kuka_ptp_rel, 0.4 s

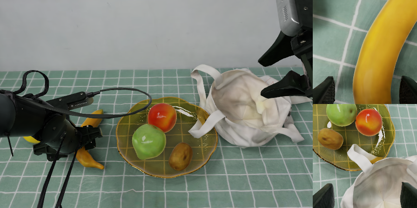R joints -2 89 -78 38 67 -98, 351 -170 251, 29 54 -79, 96 -12 26, 59. L joints -16 105 -50 18 18 -48, 366 214 27, 38 0 -92, 25 -96 10, 56. Camera 1 20 546, 70 1 -72, -1 -100 -2

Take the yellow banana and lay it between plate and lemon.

R: GRIP(60.0)
L: PTP_REL {A1 1.08, A2 -10.81, A3 -6.00, A4 -7.39, A5 16.16, A6 9.48}
L: GRIP(56.3)
